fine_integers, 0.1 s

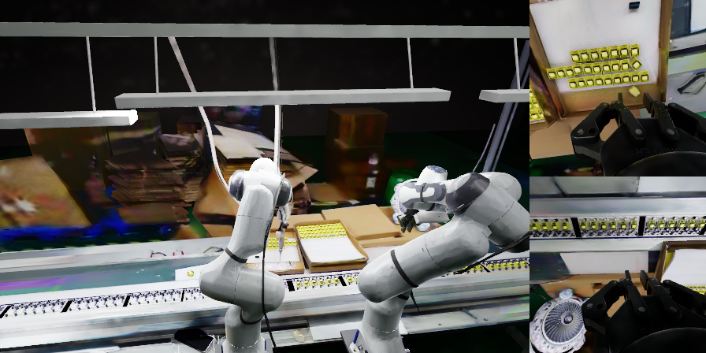R 380 -529 364, 26 0 -97, 0 100 0, 24. L 688 103 225, -1 -2 -100, 20 98 -2, 43. Camera -672 244 1124, 91 -11 -40, -12 -99 0
38037,-52885,36394,-47,28828,62,2435,68845,10302,22521,-3122,-31210,360,4296

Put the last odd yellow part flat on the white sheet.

38044,-52889,36396,-51,28839,54,2423,69686,11269,21431,-2689,-31234,-9,4276
